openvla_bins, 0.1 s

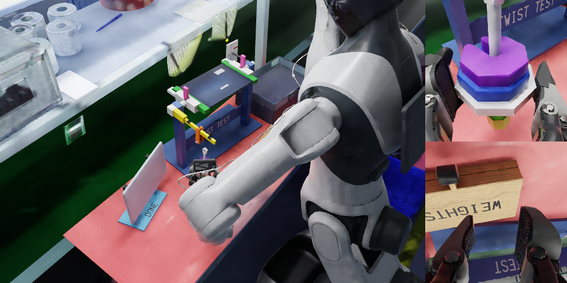R 274 -10 1523, -37 67 64, -49 44 -75, 38. L -30 84 1341, -15 -66 73, 99 -5 15, 68. Camera 1140, 0 -72 -69

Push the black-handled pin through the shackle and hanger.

125 127 125 125 127 131 81 129 126 126 129 131 131 110
